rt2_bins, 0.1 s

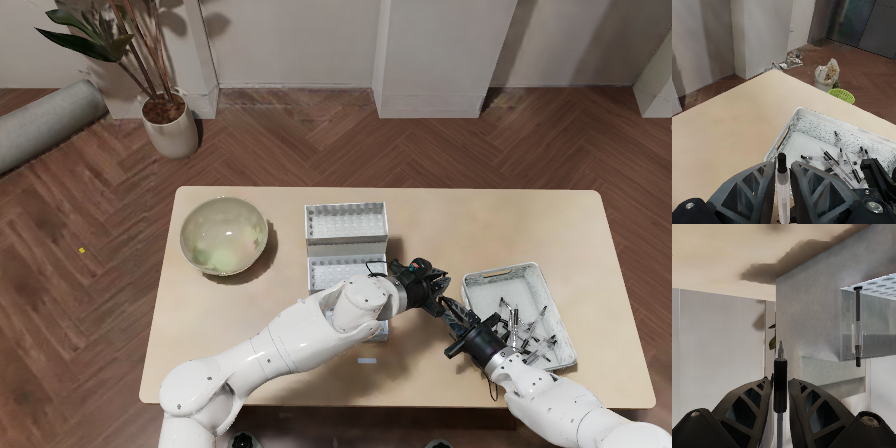R 540 -207 151, 77 61 -20, -62 79 1, 11. L 554 -193 245, 49 -72 -49, -78 -62 13, 9. Camera 68 8 1300, 50 2 -87, 6 -100 0

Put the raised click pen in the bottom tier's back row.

0 125 125 129 128 128 128 193 128 128 128 128 128 128 255
